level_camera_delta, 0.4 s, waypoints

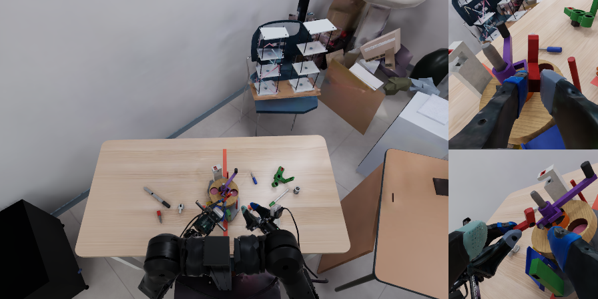R 69 1024 357, -65 1 76, 59 63 50, 55. L -28 1071 395, 59 16 79, 71 38 -60, 9. Camera 1224, -2 86 52, 100 2 0

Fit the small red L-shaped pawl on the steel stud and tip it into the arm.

R520509502530492483513 L505510505472493483491
